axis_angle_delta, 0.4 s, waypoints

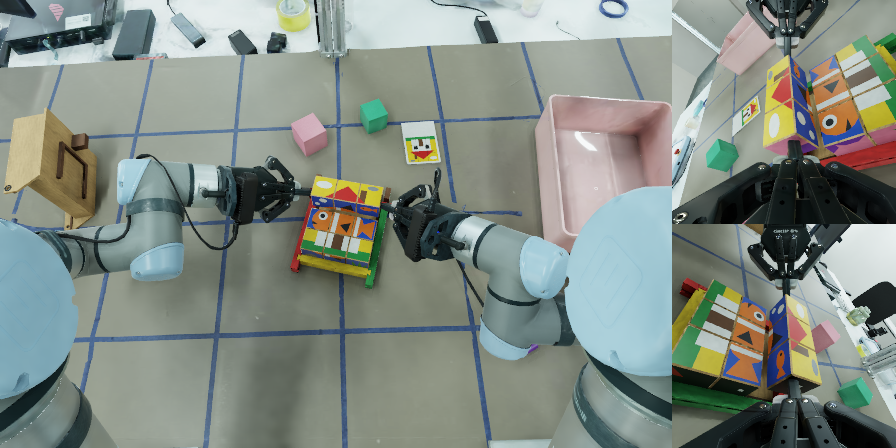R 527 -97 93, 59 63 -50, 75 -21 63, 0. L 569 61 90, 17 -86 -48, -75 21 -63, 1. Camera 177 -20 801, 41 3 -91, -2 -100 -4

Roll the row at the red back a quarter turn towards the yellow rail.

right position: -0.4 0.3 -0.9; rotation: -0.12 -0.75 -0.65 0.3
left position: -0.3 -0.1 -1.0; rotation: -0.65 0.34 -0.68 0.8; gripper: 0.0
